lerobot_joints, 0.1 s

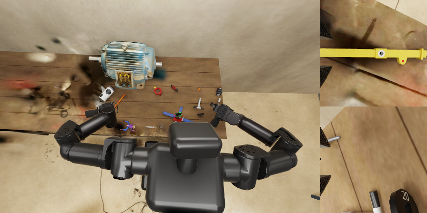R joints -32 -67 69 -106 73 -4 47, 423 -338 83, 51 -10 -86, 33 94 8, 41. L joints -11 76 -49 -111 168 -62 51, 258 541 80, -6 31 -95, 92 39 7, 40. Camera 50 92 1179, 29 2 -96, 8 -100 0
{"right_j1.pos": -32.0, "right_j2.pos": -67.2, "right_j3.pos": 69.2, "right_j4.pos": -105.7, "right_j5.pos": 72.9, "right_j6.pos": -3.6, "right_j7.pos": 47.5, "right_grip.pos": 40, "left_j1.pos": -10.9, "left_j2.pos": 75.9, "left_j3.pos": -48.8, "left_j4.pos": -110.7, "left_j5.pos": 168.2, "left_j6.pos": -62.3, "left_j7.pos": 51.4, "left_grip.pos": 38}

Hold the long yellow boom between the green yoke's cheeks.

{"right_j1.pos": -35.5, "right_j2.pos": -70.3, "right_j3.pos": 70.5, "right_j4.pos": -100.1, "right_j5.pos": 81.6, "right_j6.pos": -12.7, "right_j7.pos": 35.1, "right_grip.pos": 39, "left_j1.pos": -10.9, "left_j2.pos": 75.9, "left_j3.pos": -48.8, "left_j4.pos": -110.7, "left_j5.pos": 168.2, "left_j6.pos": -62.3, "left_j7.pos": 51.4, "left_grip.pos": 38}
